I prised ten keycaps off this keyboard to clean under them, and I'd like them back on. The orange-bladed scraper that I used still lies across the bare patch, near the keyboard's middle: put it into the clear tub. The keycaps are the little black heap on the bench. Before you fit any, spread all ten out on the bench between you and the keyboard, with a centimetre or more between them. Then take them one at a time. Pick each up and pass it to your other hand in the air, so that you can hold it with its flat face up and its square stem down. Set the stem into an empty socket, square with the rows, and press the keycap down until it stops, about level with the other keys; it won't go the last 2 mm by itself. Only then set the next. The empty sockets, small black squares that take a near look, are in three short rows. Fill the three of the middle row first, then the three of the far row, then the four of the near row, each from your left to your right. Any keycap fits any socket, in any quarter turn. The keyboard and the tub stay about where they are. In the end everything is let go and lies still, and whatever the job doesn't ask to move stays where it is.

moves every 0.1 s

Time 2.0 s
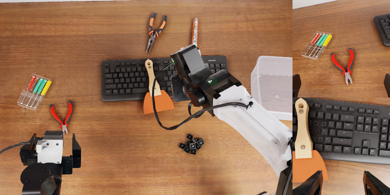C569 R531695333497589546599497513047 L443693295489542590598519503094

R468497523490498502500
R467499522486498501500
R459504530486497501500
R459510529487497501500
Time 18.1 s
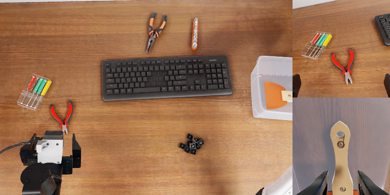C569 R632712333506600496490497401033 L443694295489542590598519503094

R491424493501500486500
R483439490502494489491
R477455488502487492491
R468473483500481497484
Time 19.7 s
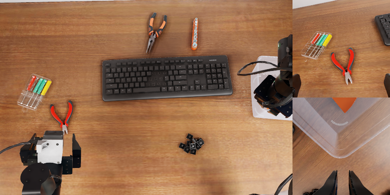C569 R585694314507600500573494432014 L443694295489542590598519503094

R455497479499472506500
R456501478499473506500
R456503476499473506500
R469501482500481505500
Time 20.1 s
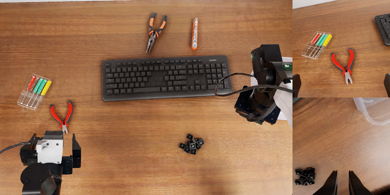C569 R573695309505600499588495452014 L443694295489542590598519503094

R469503483501482504500
R466506482502481504500
R470506484502483503500
R470507483503483504500
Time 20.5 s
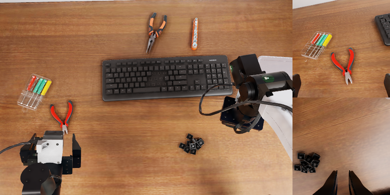C569 R563697304503600499595497470014 L443694295489542590598519503094

R467509483503481504500
R471507483502483503500
R470509483502483503500
R467511482502481504500
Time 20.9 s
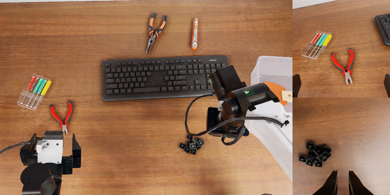C569 R552702300501600503600499491014 L443694295489542590598519503094

R472508482501484503500
R475508483501484503500
R477508486502485503500
R478508485501485503500
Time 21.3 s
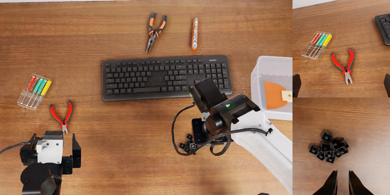C569 R543705296499600505600500508014 L443694295489542590598519503094

R483505487501488503500
R489507490499492502500
R493509492497495501500
R495511493496497500500
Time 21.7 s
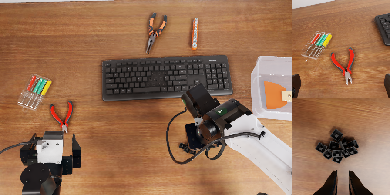C569 R540708295499600505599500515014 L443694295489542590598519503094

R496512492495498499500
R496511492495498499500
R496511492495498499500
R496510493496498500500
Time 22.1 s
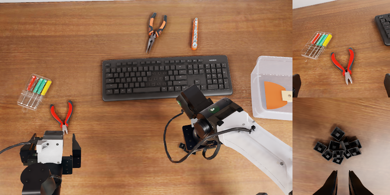C569 R539711294502600501599498517014 L443694295489542590598519503094

R496508494497499500500
R497505494
R498504494
R498502494
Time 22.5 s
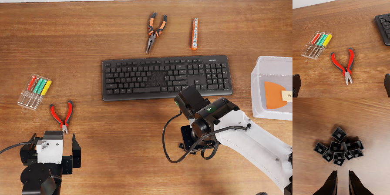C569 R539712294502600500598498518014 L443694295489542590598519503094

R498502494
R498502494
R498502494
R499502495
R499501497
R499500498
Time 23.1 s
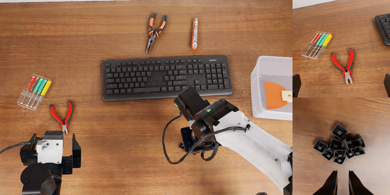C569 R539713292502600499598498518014 L443694295489542590598519503094

hold
hold
hold
hold
R501499502505494499500
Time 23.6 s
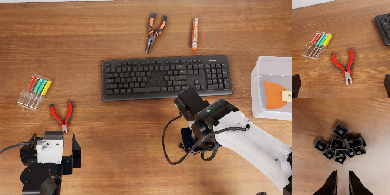C569 R539713292501600498598499518014 L443694295489542590598519503094

R503500503509489497500
R506500503512485495500
R509499505514483493500
R511499506515482492500
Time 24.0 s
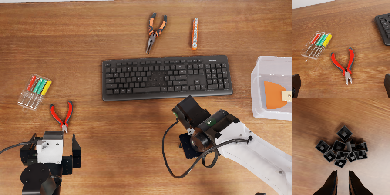C569 R538714292502600510595495531014 L443694295489542590598519503094

R512499507516481491500
R512499507516481491500
R512499507516481490500
R511499506516481490500
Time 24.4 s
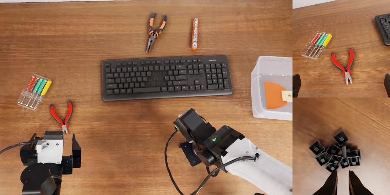C569 R540715293503597524589486544014 L443694295489542590598519503094

R511499506516481489500
R510501506511486490500
R510503506506491491500
R508505505503495492500
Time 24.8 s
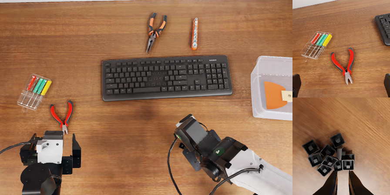C569 R541716294504593536580475555014 L443694295489542590598519503094

R508507504501496492500
R508509503500496492500
R507507502501497494500
R506503502501498495500
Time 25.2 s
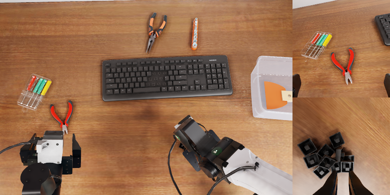C569 R542718294506593536577472558014 L443694295489542590598519503094

R505501502501499496500
R504500503501499496500
R504500503501499496500
R504500503501499496500
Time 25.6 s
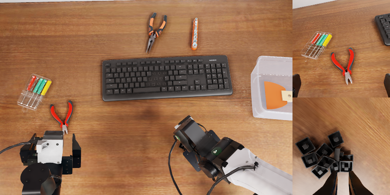C569 R543719294508593537576471558014 L443694295489542590598519503094

R503500502
R502499502
hold
hold
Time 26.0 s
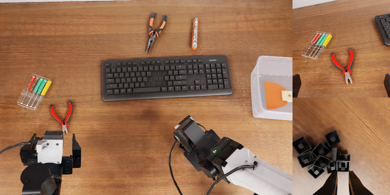C569 R543719294510592537575468558014 L443694295489542590598519503094

hold
hold
R499502501
R500505502499501501500
R500507503
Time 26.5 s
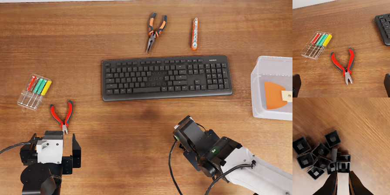C569 R543719294510592537575468558014 L443694295489542590598519503094

R501508503498500502500
R502509502497500502500
R502508500497500502500
R501506497497500501500
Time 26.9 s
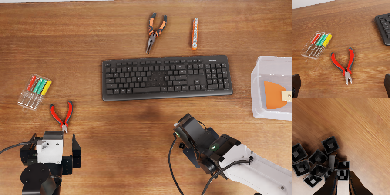C569 R543721296509592537575469559014 L443694295489542590598519503094

R501505496
R501504496
R501504497
R501504497
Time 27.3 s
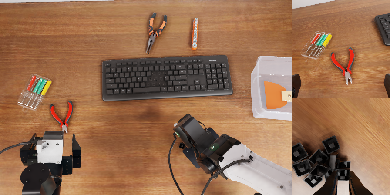C569 R543721296509593536575469559014 L443694295489542590598519503094

R501503497
R501503498
R501502499
hold
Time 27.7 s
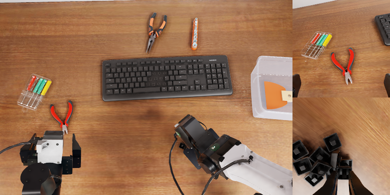C569 R543722295509593535575471559014 L443694295489542590598519503094

hold
hold
R500499500501500500492
R500500500500500500492
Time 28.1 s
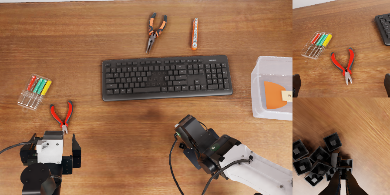C569 R544722295509593535575471559006 L443694295489542590598519503094

hold
hold
hold
hold
R494491507504500504500
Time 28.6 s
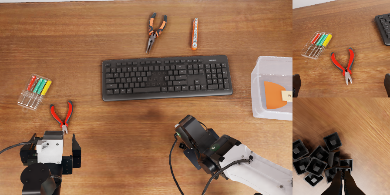C569 R544722295509593535575471559004 L443694295489542590598519503094

R489482513508500507500
R491477514506503508500
R495476513502506507500
R497481513496512507500
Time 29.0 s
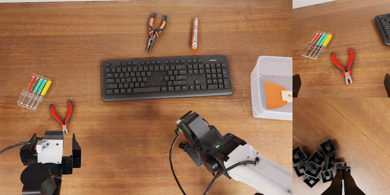C569 R543718298506593537579473556004 L443694295489542590598519503094

R496484514494517509500
R496490514492521510500
R497494512490522510500
R497495513489523511500
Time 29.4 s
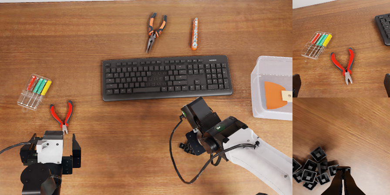C569 R544716301507596527588482543004 L443694295489542590598519503094

R497494513490523511500
R496495513490523511500
R496496512490523511500
R495499511489522510500
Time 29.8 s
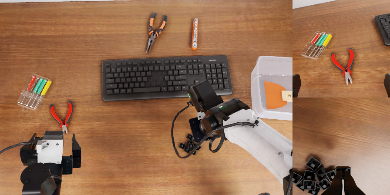C569 R546716305504599513598494519004 L443694295489542590598519503094

R496501511489521509500
R495505508492515506500
R494507506494509504500
R494506504496505502500
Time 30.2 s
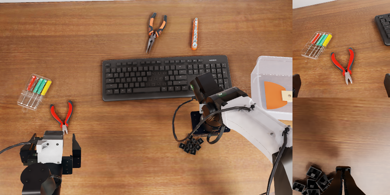C569 R546719306501600503600499506004 L443694295489542590598519503094

R496505505497503501500
R496504506
R496504507499502501500
R496504508499502501500
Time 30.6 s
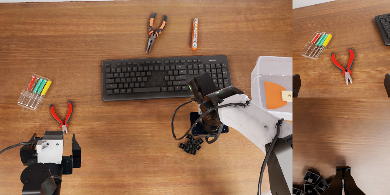C569 R546723305501600498600499505004 L443694295489542590598519503094

R496503508
R496500509
R496497509
R496497508
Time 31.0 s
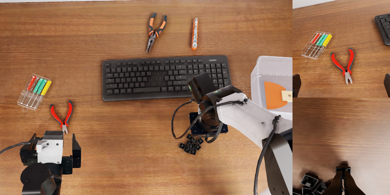C569 R546724305501600497600499505004 L443694295489542590598519503094

R496497508
R496497508
R497497506
R498498504
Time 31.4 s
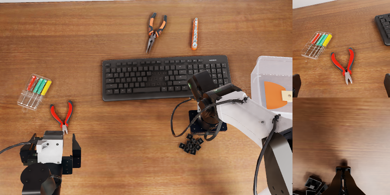C569 R546723307500600498600500504004 L443694295489542590598519503094

R499499502
hold
hold
hold
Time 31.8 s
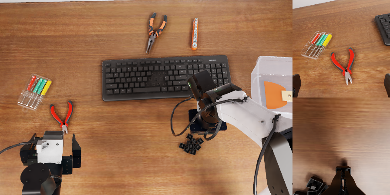C569 R545723307500600498600500503004 L443694295489542590598519503094

R500500500500500499512
R500500500500500499512
R500500499500499499507
hold
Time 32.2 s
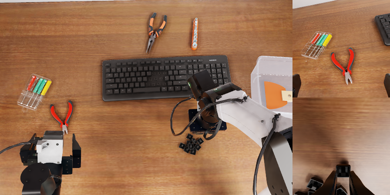C569 R545723307500600498600500503015 L443694295489542590598519503094

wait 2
R497492507503500501500
R495484514506500503500
R494476510507500503500
R495471502507499504500
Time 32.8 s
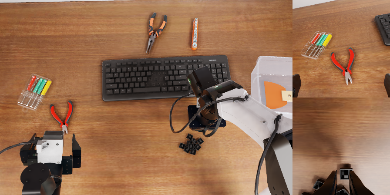C569 R544721310499600502600501503015 L443694295489542590598519503094

R494475490511499507500
R492483481516498511500
R492494467516498513500
R492500461513497513500
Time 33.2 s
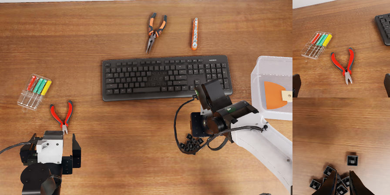C569 R542714306488597522599511506015 L443694295489542590598519503094

R494502470508498509500
R494503474507499508500
R494504477507499508500
R495504475507499508500
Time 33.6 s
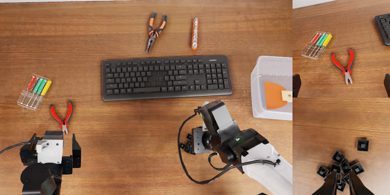C569 R540714299479592532598519510015 L443694295489542590598519503094

R497503481505499506500
R498507485502500503500
R499511489
R500513489498500500500
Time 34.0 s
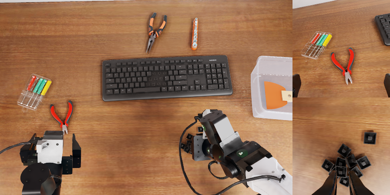C569 R539714296475590535597523511015 L443694295489542590598519503094

R501513490
R500513490
R501515489497499499500
R502513490497499499500
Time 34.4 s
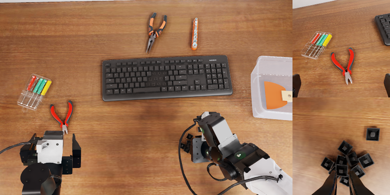C569 R538716295475590534597523511015 L443694295489542590598519503094

R502510492
R502508493
R502507493
R502507493
